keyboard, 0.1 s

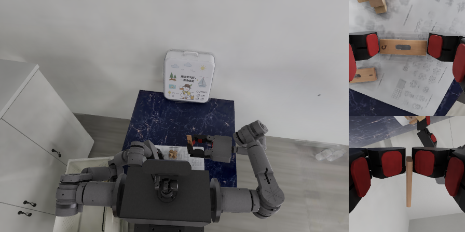R 83 1196 542, -97 17 20, -24 -28 -93, 1. L -61 1308 435, 25 96 9, 31 1 -95, 70. Camera 1333, 1 84 54, 100 -1 0

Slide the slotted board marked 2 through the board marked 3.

R> x1 L> x12
